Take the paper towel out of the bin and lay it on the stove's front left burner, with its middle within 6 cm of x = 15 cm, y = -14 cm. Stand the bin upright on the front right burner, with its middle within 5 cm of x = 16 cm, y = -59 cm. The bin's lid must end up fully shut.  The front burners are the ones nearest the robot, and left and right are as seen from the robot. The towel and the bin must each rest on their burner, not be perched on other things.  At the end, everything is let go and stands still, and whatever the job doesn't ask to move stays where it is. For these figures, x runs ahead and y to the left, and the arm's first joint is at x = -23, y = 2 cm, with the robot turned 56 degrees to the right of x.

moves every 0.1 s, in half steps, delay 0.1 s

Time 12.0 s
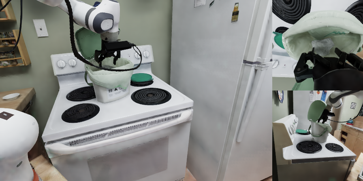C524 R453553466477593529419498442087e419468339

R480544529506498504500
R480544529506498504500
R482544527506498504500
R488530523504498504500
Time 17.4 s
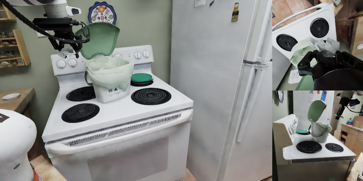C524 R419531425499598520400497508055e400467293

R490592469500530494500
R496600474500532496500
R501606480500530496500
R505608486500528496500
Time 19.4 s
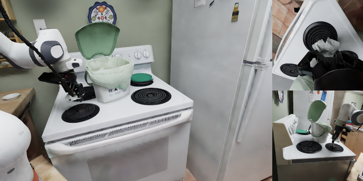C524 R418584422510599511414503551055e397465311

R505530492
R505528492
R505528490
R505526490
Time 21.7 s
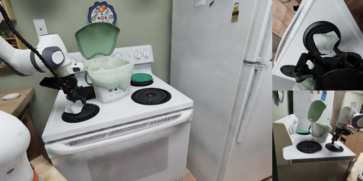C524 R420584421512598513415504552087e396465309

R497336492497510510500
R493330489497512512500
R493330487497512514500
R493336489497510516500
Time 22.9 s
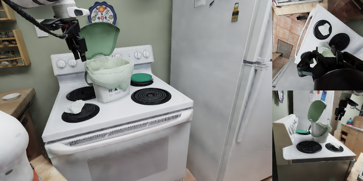C524 R435531422505599510428497570061e395466301

R574496559493504514500
R561498550493502512500
R566500553493502510500
R572502555493502510500
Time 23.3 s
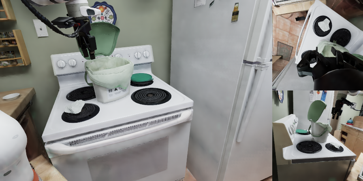C524 R444530428502600509432495573061e400464310

R580502558493502510500
R567504549493500510500
R571508551493500510500
R572510553493500510500
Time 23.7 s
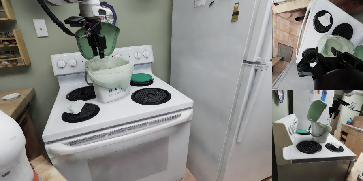C524 R454531433500600508435494576061e406464318

R574508555495500508500
R567508551495500508500
R557516546495498508500
R543522539495496508500
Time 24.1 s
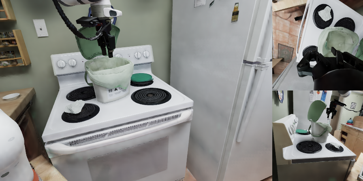C524 R463532439499600508438493578061e412464325

R536524535496496506500
R530524530496494506500
R526520526496494504500
R524518524498494504500
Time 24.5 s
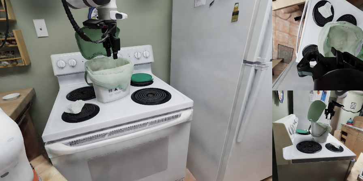C524 R467535442497600506438494578061e415465330

R522516524498494504500
R522516524500494504500
R524518524500494504500
R523516522500494504500
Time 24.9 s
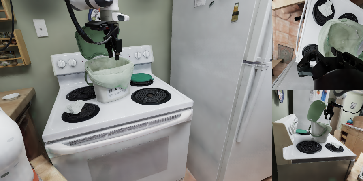C524 R468536443497600506439494579061e417466332

R519512521500494502500
R515510519
R513508519
R511506517
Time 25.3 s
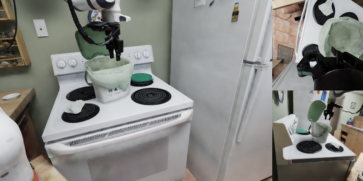C524 R469537443497600505439494579061e418466333

R511506517
R509508517
R507506513
R506504506
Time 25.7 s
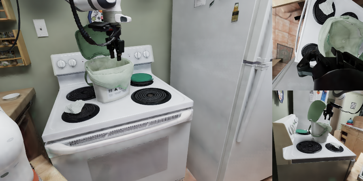C524 R470538445496600505437494577061e419466334

hold
hold
R496496498
R496498496
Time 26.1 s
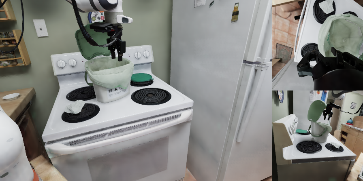C524 R471538446496600505436493577061e420467335

R496498496
R494498496
R494498496
R494498496
R494498496
R496498496
R496500496
R496500496
R496502496
R496502496
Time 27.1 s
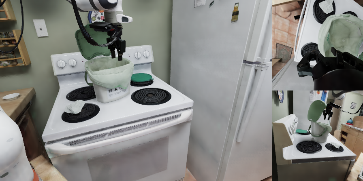C524 R471537446496600506436493577061e420467335

R496504496
R494524498
R494544500
R496560504
R497568510
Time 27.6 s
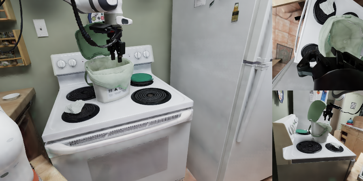C524 R470542444496600504436494577061e419467335

R497570514
R497570516
R499566518
R499562520
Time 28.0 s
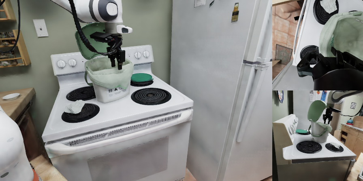C524 R470551444496600504436494577061e420467335

R501544520504502500460
R501528520504502500460
R503514520504500500460
R503506520504500500460
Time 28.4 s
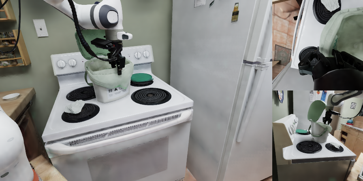C524 R470556444495600504437494577040e420467336

R503504520504500500460
R503504520504500500469
R501506518502500500478
R501504514502500500487
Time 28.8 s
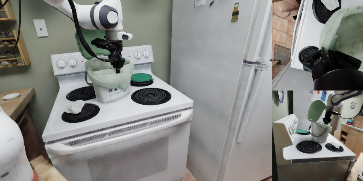C524 R469556445496600505436493577006e420467336

R503504508500500500495
R502504506500500500495
R500488504500500502495
R500472502504500504495
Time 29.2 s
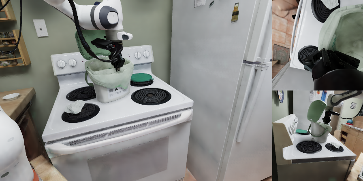C524 R470556446496600506437493577005e420467337

R498452502506500506495
R498436500508500507495
R500438498506500506495
R502442496506500504495
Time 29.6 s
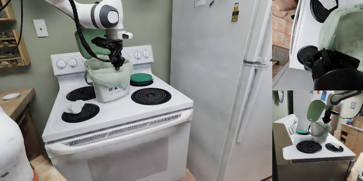C524 R469554447494600508437490577005e421467337

R503452492
R503458490
R501462490
R501462490
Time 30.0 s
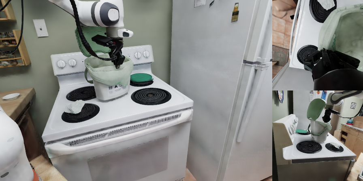C524 R470552447493599508438489578005e420467336

R501464490
R499472492
R498484494
R498496496
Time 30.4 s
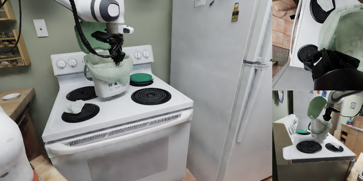C524 R470547446492599510437488577005e420467335

R498506498
R500510500
R500510500
R500508500
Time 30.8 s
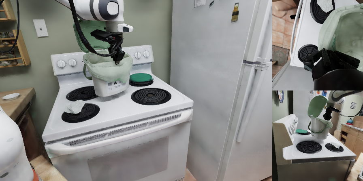C524 R470547446492599510437488577005e419466334

R502508502
R502504504
R502502504
R502502504
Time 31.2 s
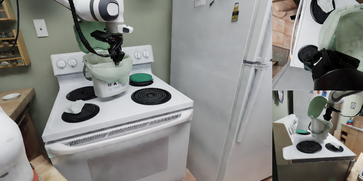C524 R470548446492599509437488577005e420467334

R502502504
R518500501500506500495
R534500498500512500495
R561498490500522500495
R583496488500532498495
R569494495502526498495
R573494495500530498495
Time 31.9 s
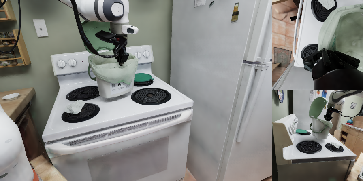C524 R479548443493599510445488583005e421467335

R577494495500532500495
R568492497500530500495
R581492496500534500495
R587492494500536500495
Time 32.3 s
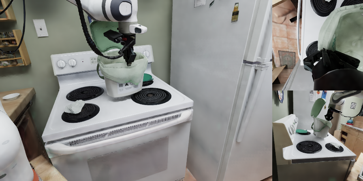C524 R489548440494599511457487589005e424467336

R576492497498532500495
R583494496498534500495
R587494494498536500495
R577494495498532500495
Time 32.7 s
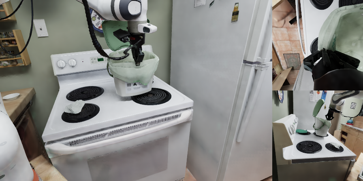C524 R500548438496599513471487595005e428469337

R583492492498534500495
R581492492498534500495
R573492493496532500495
R565502495496528500495
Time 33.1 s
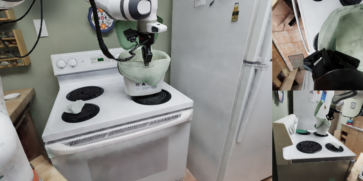C524 R512548435498599514486486598005e431470339

R552508498496524500495
R542514499496520500495
R534510500496516500495
R524512504496512500495
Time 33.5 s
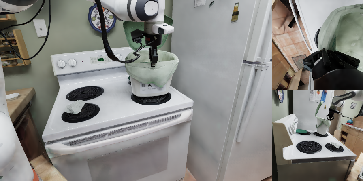C524 R518550434499599513495487599005e434472341

R518512505498508498495
R514512507498506498495
R512510507498506498495
R510512505498506498495
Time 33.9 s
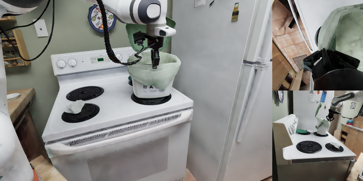C524 R519552434498599513496487599005e436473342

R508512505498506498495
R508512505
R506508504
R506506502
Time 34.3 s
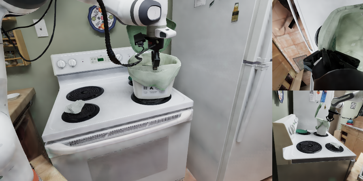C524 R520553434498599512497488599005e436473343

R506506502
R506506502
R506506502498504496540
R506508502498504498540
R504508500498504498540
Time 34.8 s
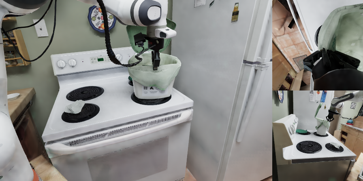C524 R521553435499599514498486599015e436473343

R498510496496502500540
R498510496496500500540
R498510496496500500540
R498510496496498500540
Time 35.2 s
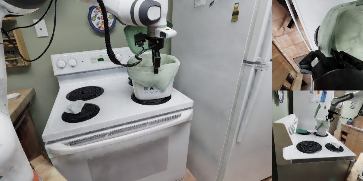C524 R521553435500599513499487599050e436473343

R496508496496498500537
R496504498498498500529
R496500498500500500520
R496498498500500500511
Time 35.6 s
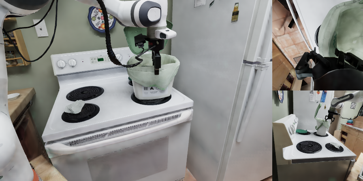C524 R521555435500599512498488599084e436473343

hold
hold
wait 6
R498468496502500500500
R498438494506500500500
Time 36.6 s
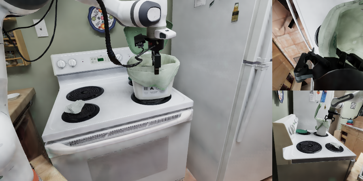C524 R521554434500599512498488599087e436473342

R498396494512500501500
R500362496516500501500
R499346516526500504500
R499344536534498506500
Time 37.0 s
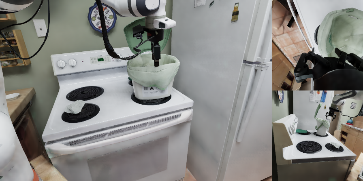C524 R520538434503598518499482598087e433471339

R500350554540496507500
R504356562544494505500
R505360567544494505500
R507360569546494505500
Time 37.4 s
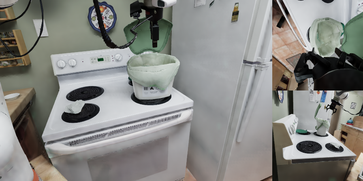C524 R519515441502593537501463593087e431469336

R509360575546494503500
R512362583544492503500
R513398593534492500500
R517434603526494500500
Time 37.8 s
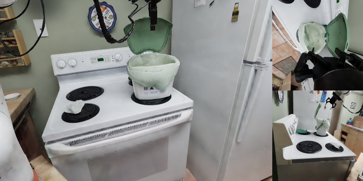C524 R518495450501584555501445584087e431470337

R520468608518494501500
R521486600514496501500
R524494592510498503500
R522496580508498503500
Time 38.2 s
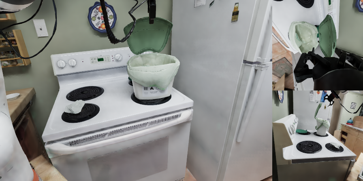C524 R517492460500581559499441581087e435472341

R521496570508498503500
R518496561506498500500
R516498553
R515498547
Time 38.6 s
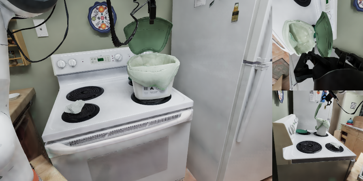C524 R518492467500580560498440580087e438475346

R515500543
R515502539
R515502537
R514504531
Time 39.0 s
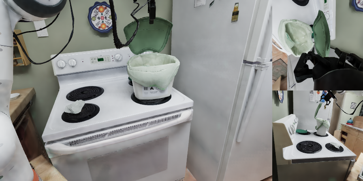C524 R518491471499579561499439579087e440477348

R514504525
R513504519
R513504515
R511504515
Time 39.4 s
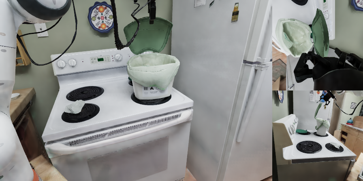C524 R519491472500579562499438579087e441478350

R509504513
R509502513
R507498511
R506492506
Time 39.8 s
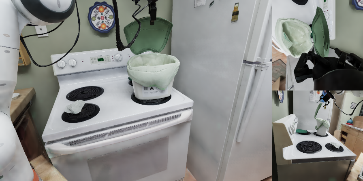C524 R520493474499579561499439579087e443480351

R502492502
R500492498
R498496496
R498500496
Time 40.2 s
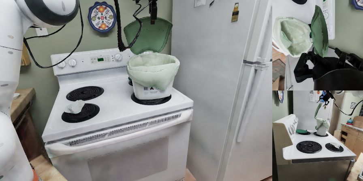C524 R520492474499579561498439579087e444481352

R498502496
R498502496
R498502496
R498502496
R498502496
R498502496
R498502496
R498502496
R498502496
hold
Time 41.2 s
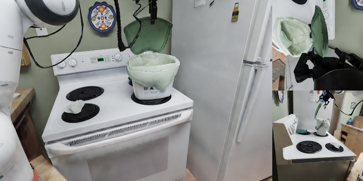C524 R520492474499579561498439579087e443481352

hold
hold
hold
hold
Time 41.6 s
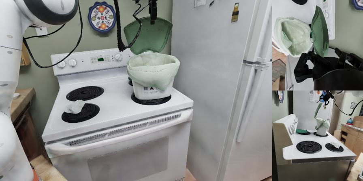C524 R520492474499579561498439579087e443480351

R496512504500496500500
R489526507500490500500
R485536511500486500500
R481540515502482500500
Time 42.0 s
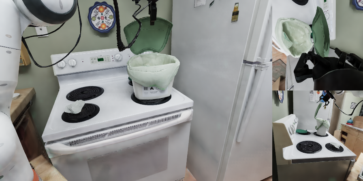C524 R519495473498580560497440580087e443480351

R479538517504480500500
R477534518506480500500
R484526495512484501500
R494520470516490501500
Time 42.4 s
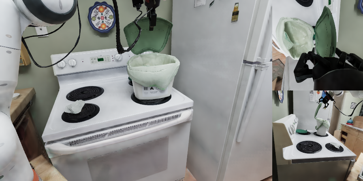C524 R517501474493581558491441580087e442479350

R500520440522492502500
R504522416524494504500
R500520420522496504500
R498530420524498502500
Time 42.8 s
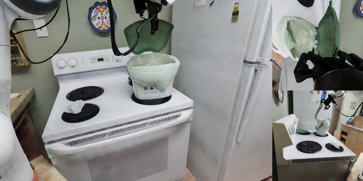C524 R519505465491576565491435575087e438474343

R495538423530498502500
R495540433530498502500
R499548430532500502500
R503548430536500501500
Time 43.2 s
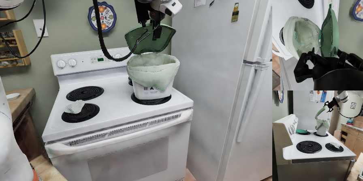C524 R519511454488567573492426567087e432469335

R503544436536500501500
R504552440536500499500
R506558446534502498500
R505548460528502498500
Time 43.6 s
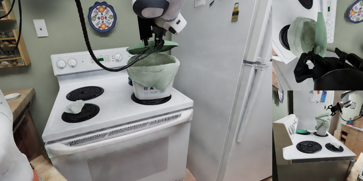C524 R520521444486554583494416554087e428467330

R506552470524502498500
R506552478522502498500
R505552488520500495500
R506552494518500495500
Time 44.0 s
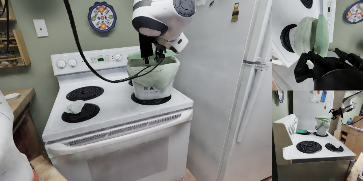C524 R520531439486546587496411546087e428467328

R510544503516500495500
R513540511514500497500
R517538515512500497500
R519538519512500497500
